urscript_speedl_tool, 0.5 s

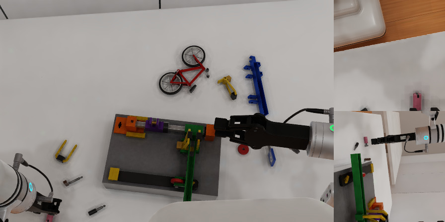R 92 567 235, -96 18 21, -17 -98 7, 20. L -232 712 129, -1 100 3, -100 -1 10, 21. Camera 753, 0 91 43, 100 0 0

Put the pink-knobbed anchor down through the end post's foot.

speedl(in_tool([0.000, 0.000, 0.000, 0.00, 0.00, 0.00]), a=5) # right
rq_move(173) # right
speedl(in_tool([0.003, 0.002, 0.036, 0.00, 0.00, 0.00]), a=5) # left
rq_move(170) # left
